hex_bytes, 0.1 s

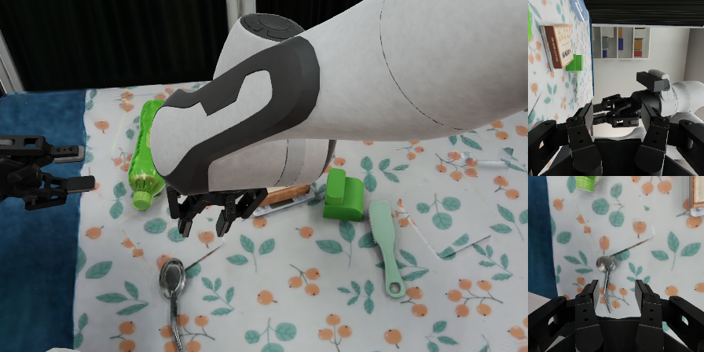R -82 720 467, -28 95 -11, 93 30 20, 42. L -253 667 523, 99 0 11, 0 -100 0, 56. Camera 858, 0 79 61, 100 0 0

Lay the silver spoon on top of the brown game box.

7A278D83B75381181881680080080080080080059A
